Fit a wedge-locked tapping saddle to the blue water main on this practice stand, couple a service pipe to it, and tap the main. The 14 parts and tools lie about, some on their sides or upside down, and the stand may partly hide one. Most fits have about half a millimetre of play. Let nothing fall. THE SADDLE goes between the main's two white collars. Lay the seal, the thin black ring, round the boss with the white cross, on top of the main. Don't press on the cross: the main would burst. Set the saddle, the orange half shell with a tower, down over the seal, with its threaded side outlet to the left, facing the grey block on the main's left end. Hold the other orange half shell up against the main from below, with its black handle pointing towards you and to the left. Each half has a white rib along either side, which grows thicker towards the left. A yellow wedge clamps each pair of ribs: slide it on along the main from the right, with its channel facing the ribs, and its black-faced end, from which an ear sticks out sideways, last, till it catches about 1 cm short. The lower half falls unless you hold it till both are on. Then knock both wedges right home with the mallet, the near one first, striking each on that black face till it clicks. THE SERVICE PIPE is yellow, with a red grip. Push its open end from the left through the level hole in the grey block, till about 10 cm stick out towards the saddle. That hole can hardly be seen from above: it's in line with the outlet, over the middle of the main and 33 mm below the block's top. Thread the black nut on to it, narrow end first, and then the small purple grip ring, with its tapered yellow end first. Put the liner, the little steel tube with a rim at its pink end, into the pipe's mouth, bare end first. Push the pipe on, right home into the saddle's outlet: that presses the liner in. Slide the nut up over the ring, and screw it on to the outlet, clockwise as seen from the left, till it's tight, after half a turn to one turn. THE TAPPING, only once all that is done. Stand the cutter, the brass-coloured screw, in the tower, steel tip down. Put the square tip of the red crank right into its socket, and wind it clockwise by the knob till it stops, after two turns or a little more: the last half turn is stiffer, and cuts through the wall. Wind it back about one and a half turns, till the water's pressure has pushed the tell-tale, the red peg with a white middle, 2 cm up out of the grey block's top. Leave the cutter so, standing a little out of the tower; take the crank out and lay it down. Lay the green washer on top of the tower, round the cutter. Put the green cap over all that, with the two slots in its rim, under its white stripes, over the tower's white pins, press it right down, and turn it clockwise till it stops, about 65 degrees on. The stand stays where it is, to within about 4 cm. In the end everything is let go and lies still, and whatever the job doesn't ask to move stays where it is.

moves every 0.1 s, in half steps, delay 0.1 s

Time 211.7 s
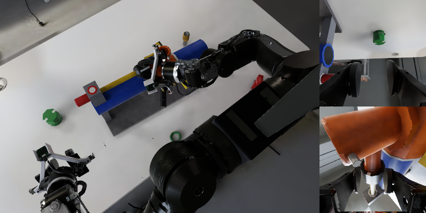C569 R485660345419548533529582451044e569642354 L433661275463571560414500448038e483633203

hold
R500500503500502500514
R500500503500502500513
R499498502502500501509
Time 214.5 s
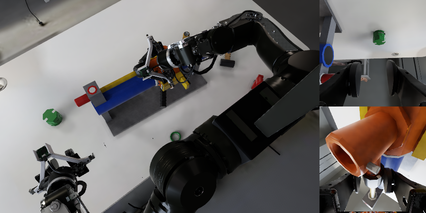C569 R486661347427564524538568437043e566633359 L433661275463571560414500448038e483633203

R497494498542502531490
R498498493523500517490
R499502492506498505490e505516486
R498500493e502510491
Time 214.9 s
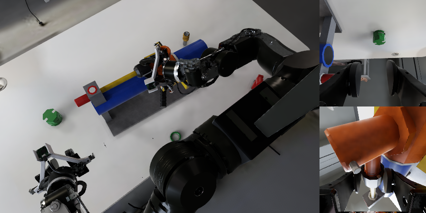C569 R486660347420549536529582451043e570641354 L433661275463571560414500448038e483633203

R496498495
R496496495
R496496495
R498496496
R498496496
R498496496
R498498496
R498498496
R498496496
R498498496
R498498496499498502514
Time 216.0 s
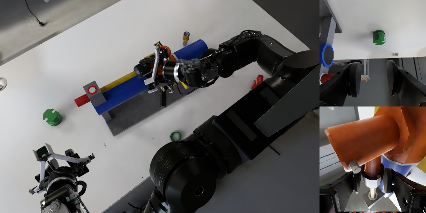C569 R486661347420549536528583451043e570642353 L433661275463571560414500448038e483633203

R498498496499498502514
R500502503501502498510
R506508512501504496500
R504506508
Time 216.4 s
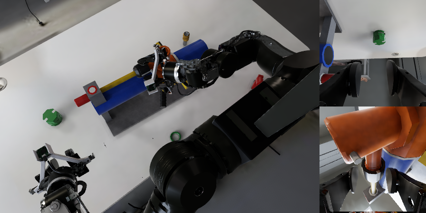C569 R485659345419547534528583451056e569642353 L433661275463571560414500448038e483633203

R504504508
R502504504
R497494510490504493512
R491486516480504490512
